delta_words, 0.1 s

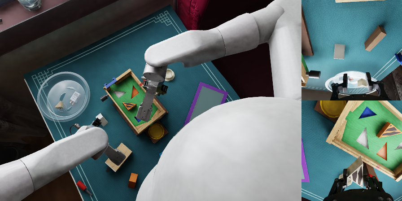R 16 774 246, -1 100 0, -96 -1 27, 29. L -234 815 110, -26 92 28, -64 5 -76, 39. Camera 916, 0 97 26, 100 0 0

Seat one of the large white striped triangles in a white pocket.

R left 18 down 22 near 16 ccw 5 close 11 L left 10 down 5 near 13 cw 2 tipleft 2 open 1
